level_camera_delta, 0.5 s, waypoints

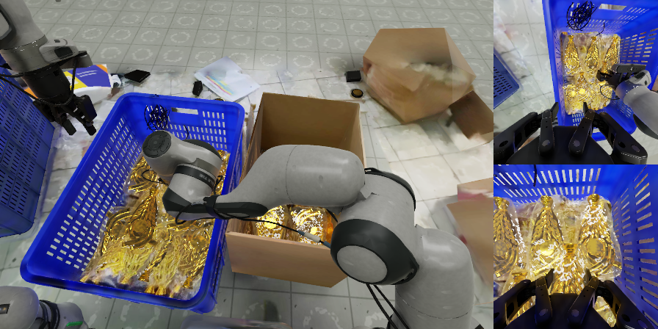R -190 813 444, 2 98 21, 98 1 -17, 71. L -423 534 461, 13 97 -21, 97 -16 -16, 59. Camera 1032, 0 83 56, 100 0 0

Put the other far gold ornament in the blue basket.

R500511500500500500459 L500500500500500500499
